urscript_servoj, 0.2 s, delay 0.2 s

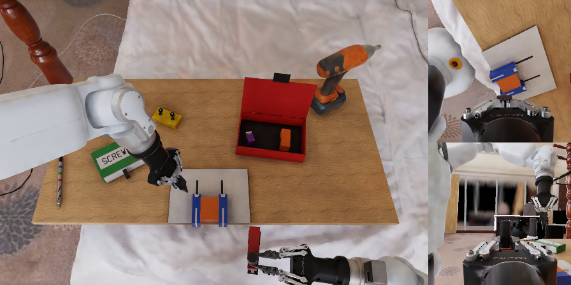R joints 9 10 -87 112 66 46 -45, 272 -81 281, 7 99 7, 100 -7 3, 20. L joints -76 -61 119 -97 112 0 -59, 418 80 283, -16 -39 -91, 93 -38 0, 0. Camera 147 -7 987, 50 3 -87, 6 -100 -1
servoj([0.1644, 0.1719, -1.5191, 1.9619, 1.1581, 0.8092, -0.7800]) # right
rq_move(205) # right
servoj([-1.3225, -1.0600, 2.0683, -1.6964, 1.9562, 0.0005, -1.0222]) # left
rq_move(255) # left

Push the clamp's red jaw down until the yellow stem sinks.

servoj([-0.0591, 0.3080, -1.3449, 1.9607, 1.0546, 0.8117, -0.6046]) # right
rq_move(255) # right
